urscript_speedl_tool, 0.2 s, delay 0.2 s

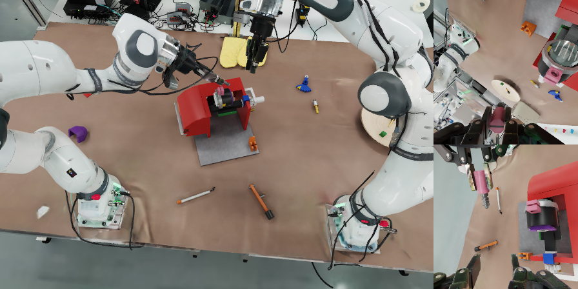R 130 716 656, -20 78 -59, -23 55 80, 40. L 17 711 600, 82 57 -8, -29 52 80, 17. Camera 1110, 1 90 44, 100 -1 0

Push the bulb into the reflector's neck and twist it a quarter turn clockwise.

speedl(in_tool([-0.095, 0.038, 0.015, 0.04, -0.12, -0.06]), a=5) # right
rq_move(136) # right
speedl(in_tool([-0.001, -0.001, -0.013, 0.03, -0.02, -0.09]), a=5) # left
rq_move(255) # left
